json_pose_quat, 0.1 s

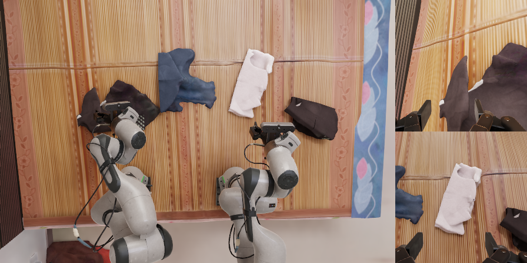R 346 -350 386, 45 -2 -89, 0 -100 2, 89. L 379 379 202, 29 59 -75, 10 -80 -59, 66. Camera 460 -15 1603, -12 -4 -99, 1 -100 4
{"right": {"position": [0.346, -0.350, 0.386], "rotation": [0.010, 0.973, 0.002, 0.233], "gripper": 0.089}, "left": {"position": [0.379, 0.379, 0.202], "rotation": [0.315, -0.937, 0.000, -0.154], "gripper": 0.066}}

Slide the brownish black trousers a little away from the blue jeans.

{"left": {"position": [0.399, 0.388, 0.158], "rotation": [0.378, -0.916, -0.005, -0.132]}}
